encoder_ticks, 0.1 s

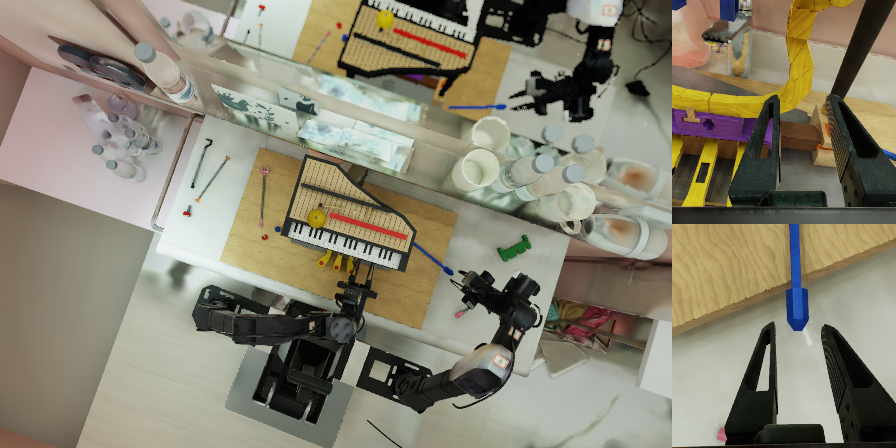R joints -15 120 -106 71 44 -84, 377 -310 108, 21 64 -74, 95 -31 0, 28. L joints -69 123 -70 -62 72 -2, 322 -42 198, 100 7 -2, 7 -98 20, 28. Camera 329 46 1296, 6 2 -100, 36 -93 0
1873,3408,846,2853,2545,1092,28,1262,3451,1249,1344,2872,2024,28

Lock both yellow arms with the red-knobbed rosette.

1873,3408,846,2853,2545,1092,28,1260,3440,1251,1334,2876,2033,29
